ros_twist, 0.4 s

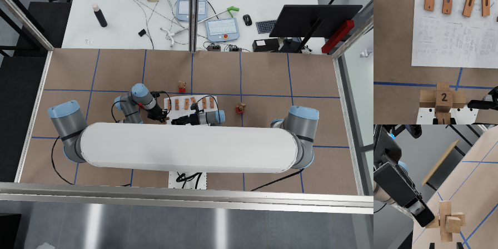R 275 102 253, -7 96 -26, 63 -16 -76, 30. L 277 171 282, -22 -32 -92, 16 -95 28, 18. Camera -181 -4 1635, 30 1 -95, 3 -100 -1

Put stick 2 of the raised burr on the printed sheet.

right_twist: {linear: {x: -0.004, y: 0.032, z: -0.010}, angular: {x: 0.02, y: 0.01, z: -0.01}}
right_gripper: {position: 0.030}
left_twist: {linear: {x: 0.000, y: 0.000, z: 0.000}, angular: {x: 0.00, y: 0.00, z: 0.00}}
left_gripper: {position: 0.000}
